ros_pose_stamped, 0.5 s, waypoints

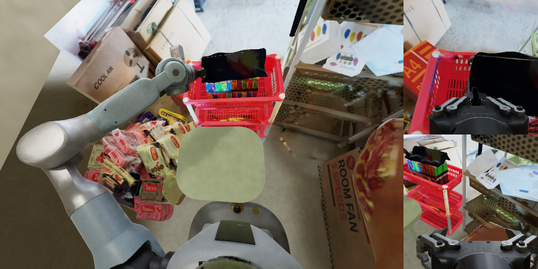R 297 -574 864, 71 38 -59, 49 -87 3, 104. L 695 147 735, 64 -13 -75, 0 -98 18, 10. Camera 163 -2 1330, 36 20 -91, 7 -98 -19
right_pose: {position: {x: 0.2967, y: -0.5737, z: 0.8640}, orientation: {x: -0.861, y: -0.230, z: -0.442, w: 0.101}}
right_gripper: {position: 0.1036}
left_pose: {position: {x: 0.6946, y: 0.1468, z: 0.7350}, orientation: {x: 0.936, y: 0.032, z: 0.341, w: 0.083}}
left_gripper: {position: 0.0095}

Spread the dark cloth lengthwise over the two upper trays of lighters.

left_pose: {position: {x: 0.6845, y: 0.1532, z: 0.7338}, orientation: {x: 0.936, y: 0.036, z: 0.342, w: 0.079}}
left_gripper: {position: 0.0000}
